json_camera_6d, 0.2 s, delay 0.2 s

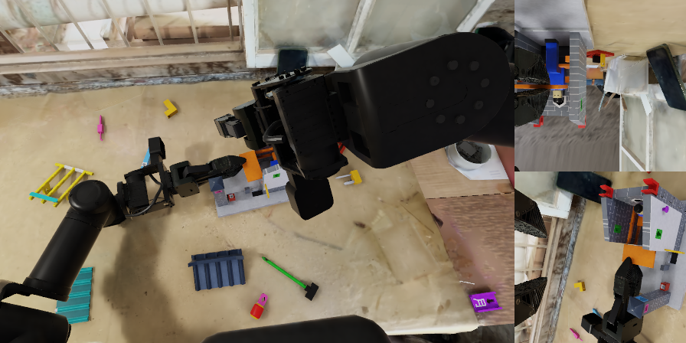R -24 -101 504, -29 -22 93, -89 42 -18, 50. L -36 -21 690, 95 -29 12, -1 -40 -92, 5. Camera 718, 0 -40 -91
{"right": {"position": [-0.024, -0.101, 0.504], "rotation": [0.350, 0.881, 0.317, -0.892, 0.418, -0.175], "gripper": 0.050}, "left": {"position": [-0.036, -0.021, 0.690], "rotation": [-0.312, -0.870, 0.382, -0.006, -0.400, -0.917], "gripper": 0.005}}

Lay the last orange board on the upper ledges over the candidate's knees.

{"right": {"position": [-0.024, -0.101, 0.504], "rotation": [0.351, 0.881, 0.318, -0.891, 0.418, -0.176], "gripper": 0.050}, "left": {"position": [-0.032, -0.025, 0.692], "rotation": [-0.248, -0.886, 0.391, -0.005, -0.402, -0.915], "gripper": 0.000}}
